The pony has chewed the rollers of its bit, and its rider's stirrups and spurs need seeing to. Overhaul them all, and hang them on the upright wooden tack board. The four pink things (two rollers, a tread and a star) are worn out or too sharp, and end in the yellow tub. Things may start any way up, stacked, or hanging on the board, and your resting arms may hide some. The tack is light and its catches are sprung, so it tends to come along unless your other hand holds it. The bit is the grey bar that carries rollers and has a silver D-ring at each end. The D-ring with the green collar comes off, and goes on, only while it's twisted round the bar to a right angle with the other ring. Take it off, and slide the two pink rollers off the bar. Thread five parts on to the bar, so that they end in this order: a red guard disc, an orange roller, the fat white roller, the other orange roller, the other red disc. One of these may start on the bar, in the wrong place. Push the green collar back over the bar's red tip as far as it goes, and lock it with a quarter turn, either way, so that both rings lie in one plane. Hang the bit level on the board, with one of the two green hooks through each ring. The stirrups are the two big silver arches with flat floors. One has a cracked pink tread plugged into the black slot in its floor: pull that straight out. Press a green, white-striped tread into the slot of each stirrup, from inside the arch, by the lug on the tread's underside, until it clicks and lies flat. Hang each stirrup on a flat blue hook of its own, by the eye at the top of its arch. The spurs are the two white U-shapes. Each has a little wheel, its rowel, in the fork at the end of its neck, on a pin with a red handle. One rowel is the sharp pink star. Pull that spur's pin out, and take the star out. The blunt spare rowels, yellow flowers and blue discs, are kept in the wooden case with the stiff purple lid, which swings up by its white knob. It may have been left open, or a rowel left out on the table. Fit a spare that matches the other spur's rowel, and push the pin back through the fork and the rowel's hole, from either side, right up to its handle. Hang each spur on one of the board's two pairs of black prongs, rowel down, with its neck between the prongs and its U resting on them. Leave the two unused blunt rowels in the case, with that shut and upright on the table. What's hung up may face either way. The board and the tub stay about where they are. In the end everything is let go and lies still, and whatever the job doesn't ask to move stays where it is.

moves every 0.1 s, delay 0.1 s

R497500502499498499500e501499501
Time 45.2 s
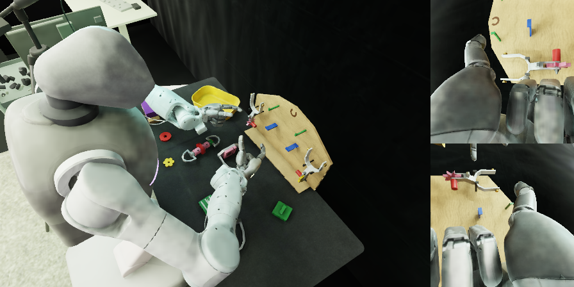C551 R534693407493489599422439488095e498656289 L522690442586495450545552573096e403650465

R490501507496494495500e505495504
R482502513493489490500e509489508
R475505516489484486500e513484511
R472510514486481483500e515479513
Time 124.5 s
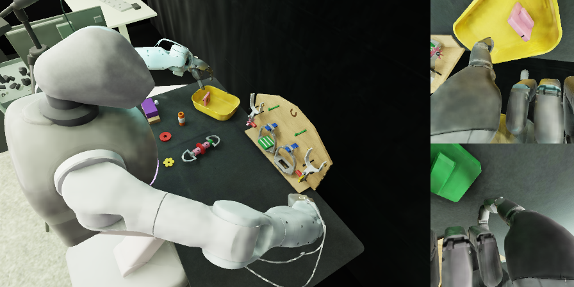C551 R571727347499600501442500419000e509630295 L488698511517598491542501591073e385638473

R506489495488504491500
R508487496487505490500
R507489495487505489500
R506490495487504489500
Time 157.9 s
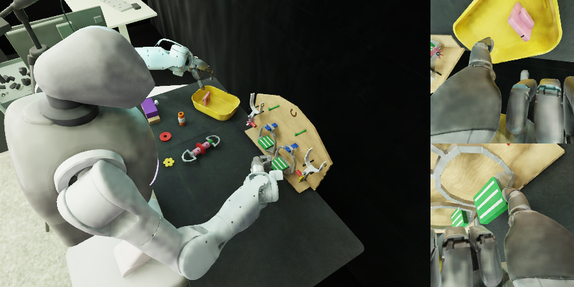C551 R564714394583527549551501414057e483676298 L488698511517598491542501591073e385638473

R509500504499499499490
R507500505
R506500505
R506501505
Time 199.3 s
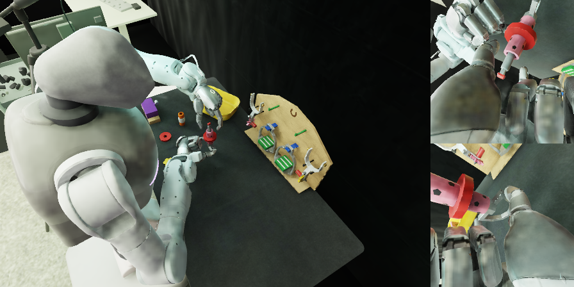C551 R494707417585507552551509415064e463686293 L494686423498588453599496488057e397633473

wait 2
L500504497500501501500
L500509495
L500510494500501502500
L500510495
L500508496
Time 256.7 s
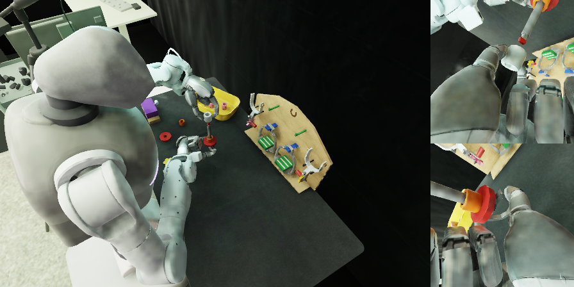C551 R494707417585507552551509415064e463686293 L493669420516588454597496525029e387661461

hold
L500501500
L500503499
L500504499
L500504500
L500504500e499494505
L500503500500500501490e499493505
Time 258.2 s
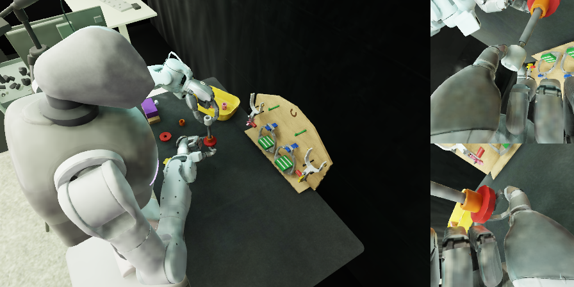C551 R494707417585507552551509415064e463686293 L493673420515588454597497525029e386660462

L500502500
L501503500
L500504500
L500504500
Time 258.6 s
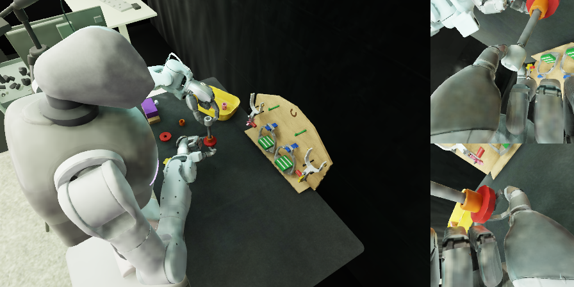C551 R494707417585507552551509415064e463686293 L493674420515588455597497525029e386660462

L500504500
L500504500
L500503500
L500503500
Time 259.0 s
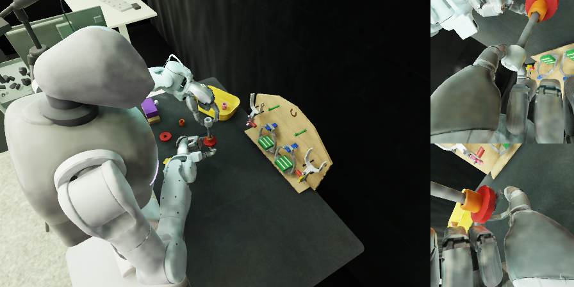C551 R494707417585507552551509415064e463686293 L493676420515588455597497525029e385660462

L500503500
L500504500
L500504500
L500504500
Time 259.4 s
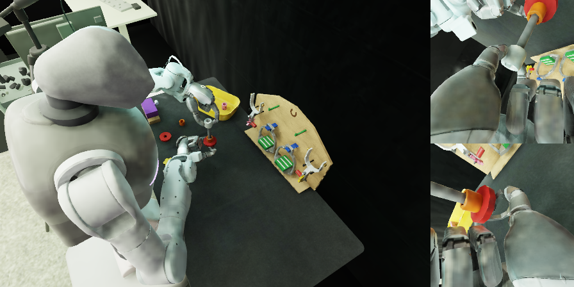C551 R494707417585507552551509415064e463686293 L493677420515588455597497525029e385660462

L500504500
L500502500
hold
hold
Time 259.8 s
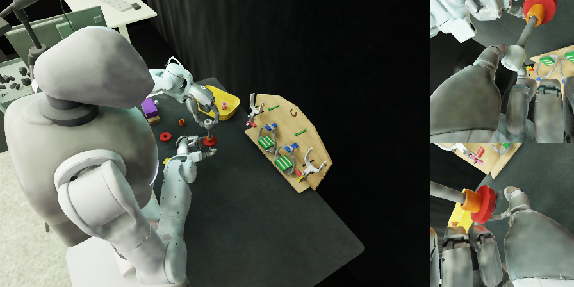C551 R494707417585507552551509415064e463686293 L493678420515588455597497525029e385661461

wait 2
L500506501
L500511501
L500511500
L500511500
L500512500
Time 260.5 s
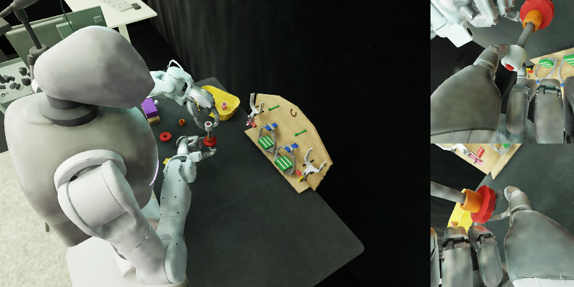C551 R494707417585507552551509415064e463686293 L493682420515588454597497525029e384661461

L501512500
L501512500
L500511500
L500507500
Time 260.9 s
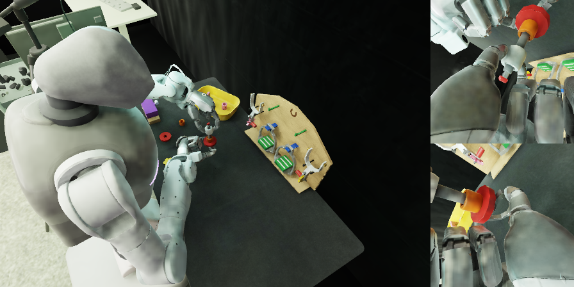C551 R494707417585507552551509415064e463686293 L494687420515588454597497525029e384662460

L500506500
L500508500
L500508500
L500507500
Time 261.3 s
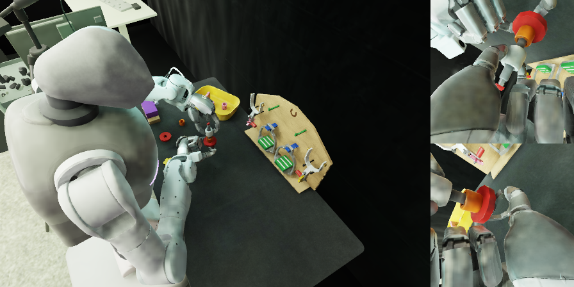C551 R494707417585507552551509415064e463686293 L494690420515588454597496525029e383663460

L500507501
L500506501
L500506500
L500504500500500500520
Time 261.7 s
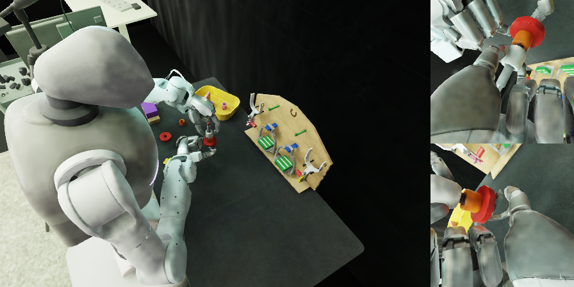C551 R494707417585507552551509415064e463686293 L494693420515588454597496525029e383663459

L500501500500500500520
L500500500500500500514
hold
hold
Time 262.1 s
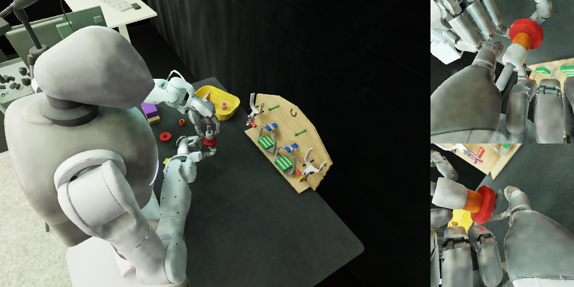C551 R494707417585507552551509415064e463686293 L494693420515588454597497525043e383663459

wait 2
L499491502500500500508
L499481504500500500508
L500487503
L500497501
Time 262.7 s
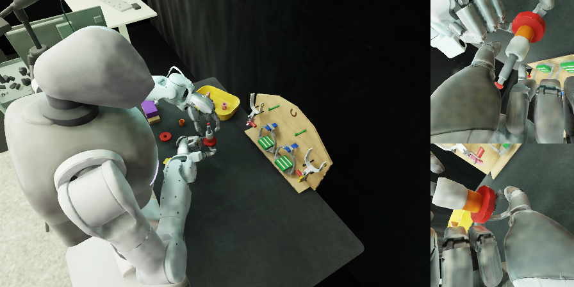C551 R494707417585507552551509415064e463686293 L494689420515588454597497525049e383662460

hold
hold
L497506506501499501500e497497502
L489522524505497502500e487490507
L478538546510495504500e476481512
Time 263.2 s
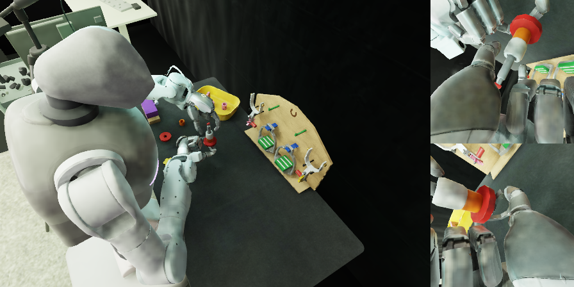C551 R494707417585507552551509414064e463686293 L492691423514589456597497526049e381660461

L464548564513495505500e468472515
L452549574516495506500e464465514
L443544576517496507500e466461512
L442534570515498507500e471462508
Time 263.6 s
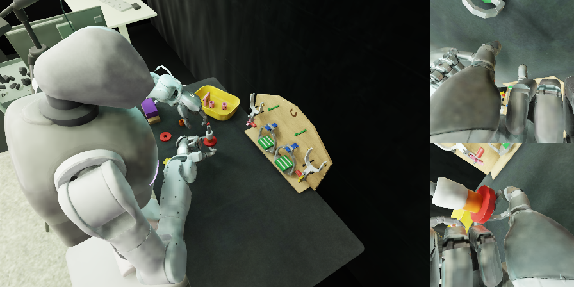C551 R494707417585507552551509414064e463686293 L475711451510597477595498532049e368648467

L449522556512500506500e478469505
L468511533508500503500e487481502
L488504512503500501500e495492500
L498500502
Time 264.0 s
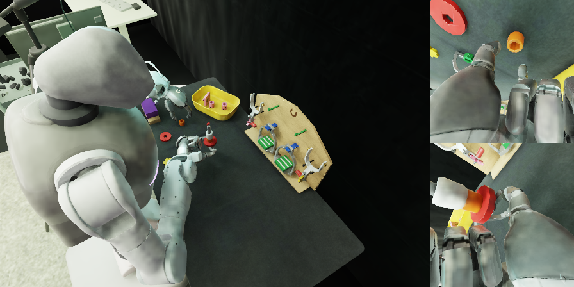C551 R494707417585507552551509414064e463686293 L458720471503600492594500533049e360637469

hold
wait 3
L500505500
L499510499
L499512498
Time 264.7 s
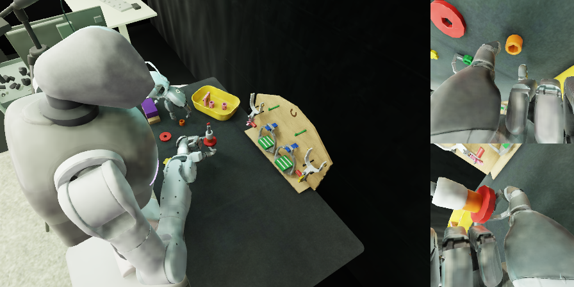C551 R494707417585507552551509415064e463686293 L457721472503600492594500533049e360637469

L500512499
L500512499
L500511499
L500509499
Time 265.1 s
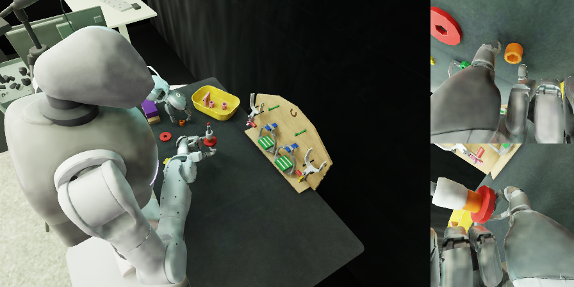C551 R494707417585507552551509415064e463686293 L457726471503600492594500533049e361640468

L500507499
L500504499500500500460
L500501500500500500460
L500500500500500500477
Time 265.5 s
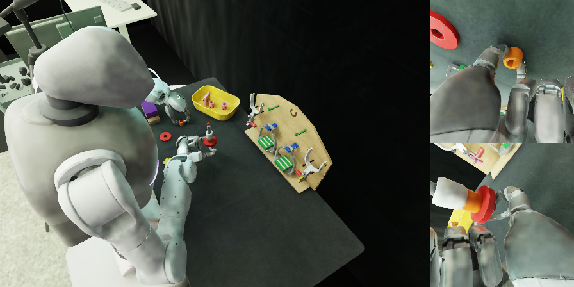C551 R494707417585507552551509415064e463686293 L457728471503600492594500533026e362641468

L500500500500500500478
L500500500500500500478
hold
L500482500
L500463500
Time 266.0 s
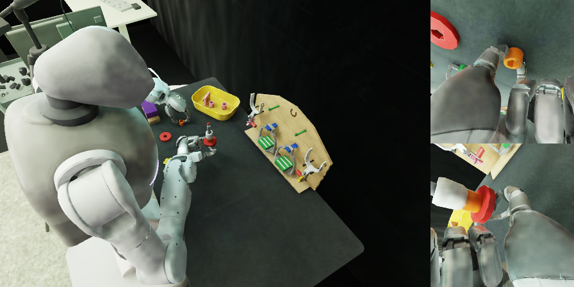C551 R494707417585507552551509415064e463686293 L457727471503600491594500533025e361640468

L500457502
L499458501
L499458502
L500458502
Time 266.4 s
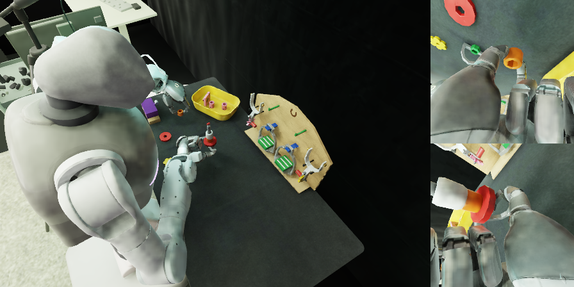C551 R494707417585507552551509415064e463686293 L457711470503600491594500533025e358631470

L500458501
L499458501
L499477501
L500496501
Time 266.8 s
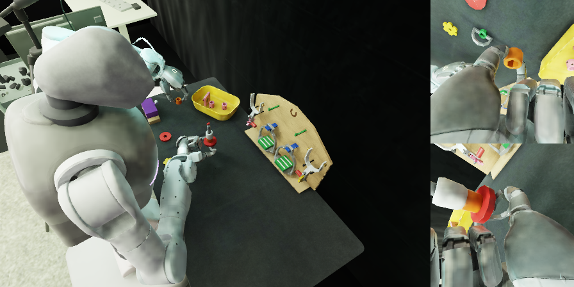C551 R494707417585507552551509415064e463686293 L457691471503600491594500533025e354622470

hold
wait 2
L505499496e502503501
L520495483497500498490e510514503
L538488465494501496490e523526506
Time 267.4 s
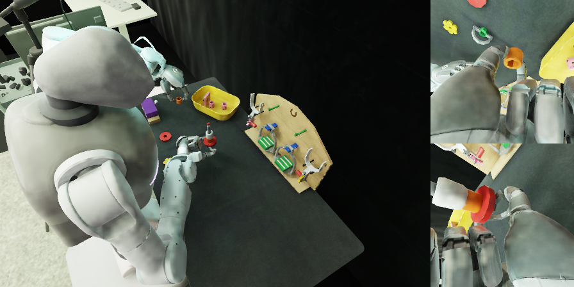C551 R494707417585507552551509415064e463686293 L458691470503600491594500533025e355622470

L550481449494503497490e537531508
L556472436495507497490e551529508
L553464429499511497490e561521506
L544461429503513498490e564510503
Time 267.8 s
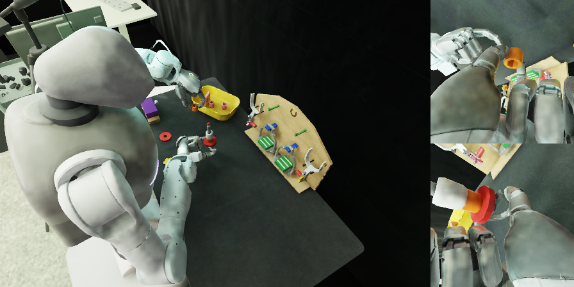C551 R494707417585507552551509415064e463686293 L481681446506598483596498527025e373634473

L532464436506514499490e560500500
L520471450507512499490e548494498
L510482471505507500490e529494498
L503493490503502500490e511497499
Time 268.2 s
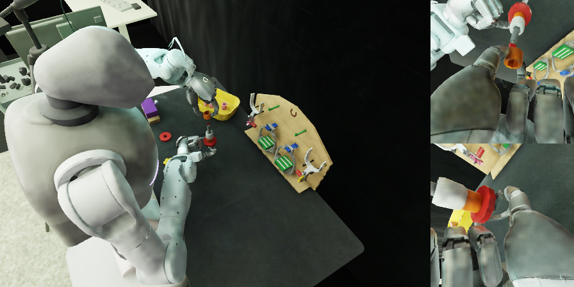C551 R494707417585507552551509415064e463686293 L493667421505599490600496509025e395635473

hold
hold
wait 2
L500502500
L500503500
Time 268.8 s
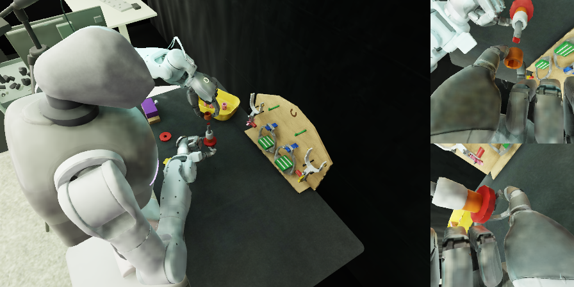C551 R494707417585507552551509415064e463686293 L493667420505600492600496508025e398635473

L500503500
L500504500
L500504500
L500503499
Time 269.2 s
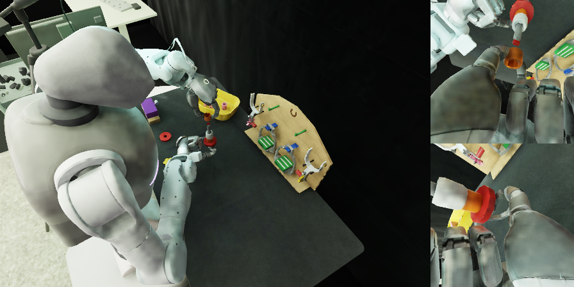C551 R494707417585507552551509415064e463686293 L493668420505600492600496508025e397635473

L500502499e499494502
L501503500e499493502
L501503501
L500503500
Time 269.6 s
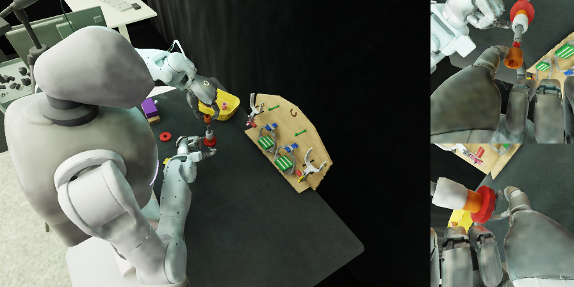C551 R494707417585507552551509415064e463686293 L493670420505600492600496508025e397634473

L500503500
L500504500500500499490
L501504500
L501503500
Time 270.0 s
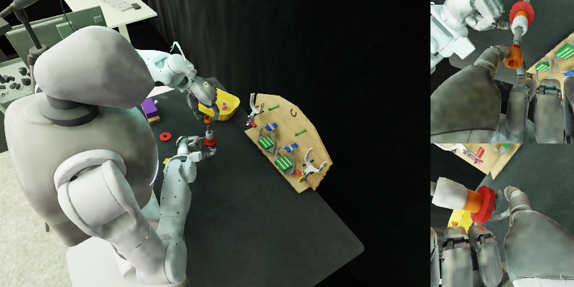C551 R494707417585507552551509415064e463686293 L493671420505600492600495508025e397634473

L500502500
L500503499
L501504499
L501503500
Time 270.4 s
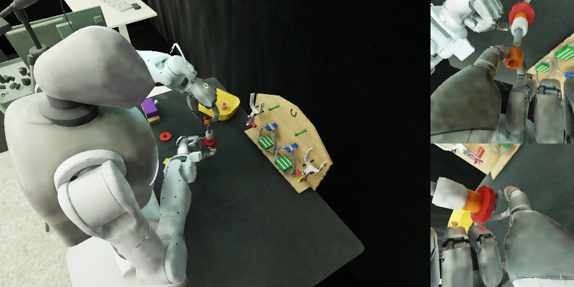C551 R494707417585507552551509415064e463686293 L493672420505600492600495508025e397635473

L500503500
L500504500
L501503500
L501503500
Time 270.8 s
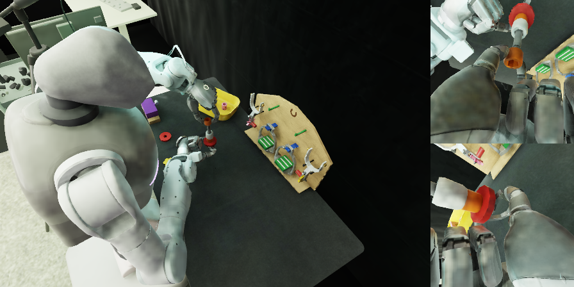C551 R494707417585507552551509415064e463686293 L493674420505600492600495508025e396635473

L500503500
L500503500
L500504500
L500504500
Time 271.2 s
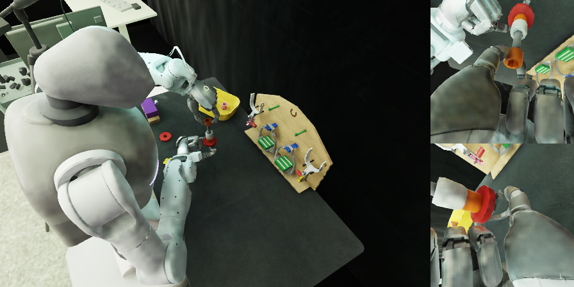C551 R494707417585507552551509415064e463686293 L493675420506599492600495508025e396635473

L500504500
L500503500
L500503500
L500504500
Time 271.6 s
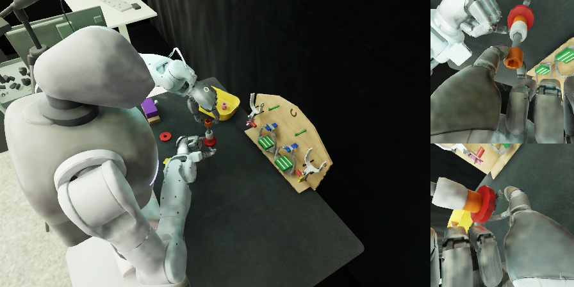C551 R494707417585507552551509415064e463686293 L493676420506600492600495508025e396636473

L500504499
L501504499
L501504500
L500504500
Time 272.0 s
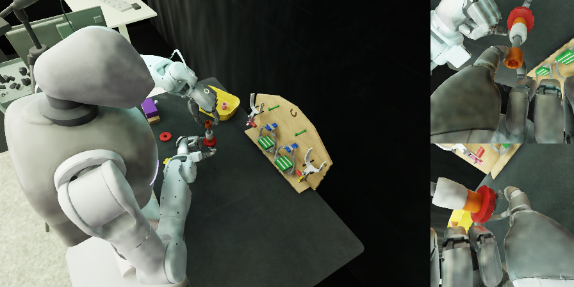C551 R494707417585507552551509415064e463686293 L493678420506600492600495508025e396636472

L500503500
hold
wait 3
L501505500
L501510499
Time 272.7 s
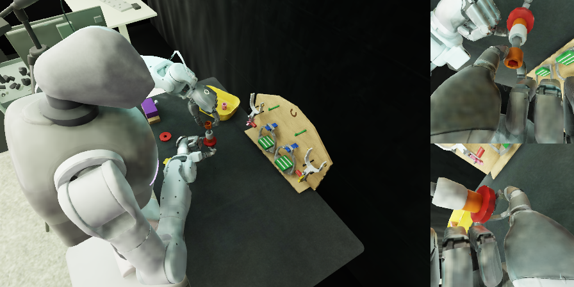C551 R494707417585507552551509415064e463686293 L493680420506600492600495508025e396637472

L501511499
L501511500
L501512500
L501512500
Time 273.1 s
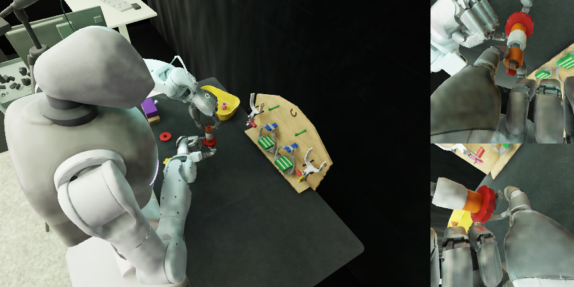C551 R494707417585507552551509415064e463686293 L493685420506600492600495508025e396638472

L501506499500501499520
L500501499501500499520
L500499500500500500514
hold
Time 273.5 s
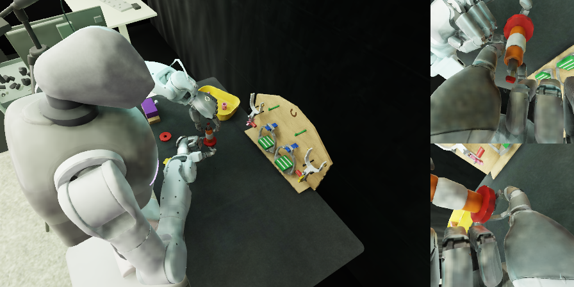C551 R494707417585507552551509415064e463686293 L494687419506599492600494508038e396639472

hold
hold
hold
L500490501
L500480501
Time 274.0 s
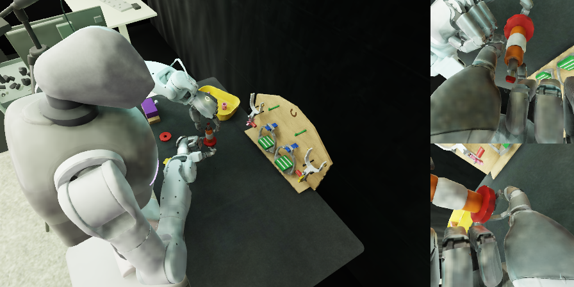C551 R494707417585507552551509415064e463686293 L494686419506599492600495507039e396639472

L500472501501500500530
L500468500501500500530
L501466500500500499513
L500466500
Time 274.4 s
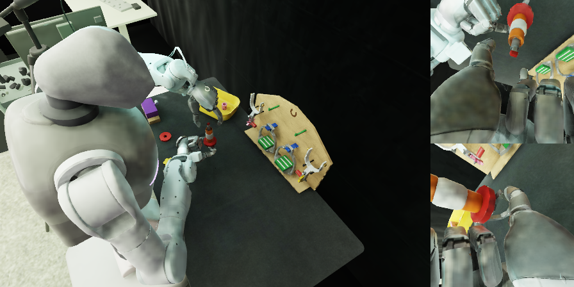C551 R494707417585507552551509415064e463686293 L494673420506600492600495507067e397635473

L500481501
L500496501
hold
hold
